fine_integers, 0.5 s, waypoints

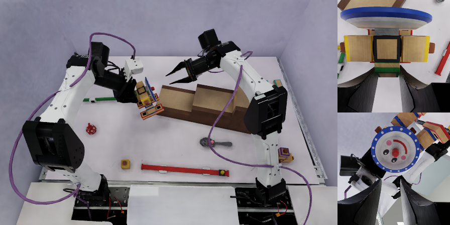R 385 39 247, -14 90 -42, -71 -39 -59, 29. L 333 178 203, 16 -72 -68, -93 -35 15, 31. Camera -110 32 836, 51 2 -86, 1 -100 -2
38522,3901,24729,-19401,7159,6346,2896,33297,17808,20282,20592,-13331,7687,3081

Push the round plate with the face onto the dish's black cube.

38130,2898,25729,-19288,7060,6565,3034,31265,21792,19782,24571,-9590,8339,0
